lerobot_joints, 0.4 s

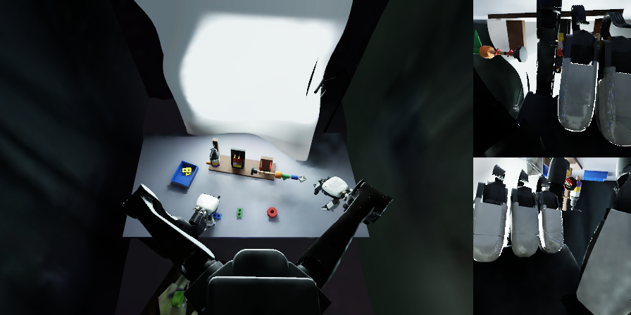R joints -99 -38 63 5 84 -27, 343 -306 120, -23 71 -66, -91 -41 -12, 55, tips 42 117 75, 45 35 81, 22 79 11, 36 77 -2, 48 77 -19. L joints 73 -56 33 -40 -67 96, 277 182 15, -5 -41 -91, 99 -14 0, 42, tips 18 -107 82, 20 -38 84, 16 -73 18, 32 -72 8, 49 -71 -4. Camera -127 50 1248, 51 3 -86, 6 -100 0
{"right_j1.pos": -99.2, "right_j2.pos": -38.1, "right_j3.pos": 62.6, "right_j4.pos": 4.6, "right_j5.pos": 84.1, "right_j6.pos": -27.2, "right_grip.pos": 59, "right_thumb_x.pos": 41.5, "right_thumb_y.pos": 116.7, "right_thumb_z.pos": 74.6, "right_index_x.pos": 45.3, "right_index_y.pos": 35.4, "right_index_z.pos": 81.3, "right_middle_x.pos": 22.5, "right_middle_y.pos": 78.7, "right_middle_z.pos": 10.9, "right_ring_x.pos": 35.7, "right_ring_y.pos": 77.5, "right_ring_z.pos": -2.4, "right_little_x.pos": 47.5, "right_little_y.pos": 76.5, "right_little_z.pos": -19.0, "left_j1.pos": 73.1, "left_j2.pos": -56.2, "left_j3.pos": 33.3, "left_j4.pos": -39.8, "left_j5.pos": -67.2, "left_j6.pos": 96.1, "left_grip.pos": 45, "left_thumb_x.pos": 18.4, "left_thumb_y.pos": -106.6, "left_thumb_z.pos": 81.9, "left_index_x.pos": 19.7, "left_index_y.pos": -38.3, "left_index_z.pos": 83.8, "left_middle_x.pos": 15.6, "left_middle_y.pos": -73.1, "left_middle_z.pos": 17.9, "left_ring_x.pos": 32.0, "left_ring_y.pos": -72.2, "left_ring_z.pos": 7.6, "left_little_x.pos": 48.7, "left_little_y.pos": -71.3, "left_little_z.pos": -3.6}

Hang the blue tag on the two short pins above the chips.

{"right_j1.pos": -99.2, "right_j2.pos": -38.1, "right_j3.pos": 62.6, "right_j4.pos": 4.6, "right_j5.pos": 84.1, "right_j6.pos": -27.2, "right_grip.pos": 64, "right_thumb_x.pos": 41.6, "right_thumb_y.pos": 116.1, "right_thumb_z.pos": 74.5, "right_index_x.pos": 45.3, "right_index_y.pos": 36.0, "right_index_z.pos": 81.2, "right_middle_x.pos": 22.5, "right_middle_y.pos": 78.7, "right_middle_z.pos": 10.9, "right_ring_x.pos": 35.7, "right_ring_y.pos": 77.5, "right_ring_z.pos": -2.4, "right_little_x.pos": 47.5, "right_little_y.pos": 76.5, "right_little_z.pos": -19.0, "left_j1.pos": 72.1, "left_j2.pos": -58.7, "left_j3.pos": 33.8, "left_j4.pos": -40.9, "left_j5.pos": -68.0, "left_j6.pos": 98.3, "left_grip.pos": 41, "left_thumb_x.pos": 18.3, "left_thumb_y.pos": -106.7, "left_thumb_z.pos": 82.0, "left_index_x.pos": 19.7, "left_index_y.pos": -38.1, "left_index_z.pos": 83.9, "left_middle_x.pos": 15.6, "left_middle_y.pos": -73.1, "left_middle_z.pos": 17.9, "left_ring_x.pos": 32.0, "left_ring_y.pos": -72.2, "left_ring_z.pos": 7.6, "left_little_x.pos": 48.7, "left_little_y.pos": -71.3, "left_little_z.pos": -3.6}
